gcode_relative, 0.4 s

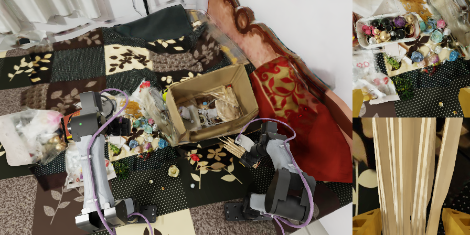R 235 -273 39, 17 22 -96, 77 -64 -1, 56. L 276 294 276, 47 1 -88, 1 -100 -1, 93. Camera -106 47 951, 53 0 -85, -2 -100 -2

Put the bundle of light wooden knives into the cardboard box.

T1 G91 G1 X-24.8 Y37.3 Z88.2 A2.4 B-14.5 C22.5 S14.5
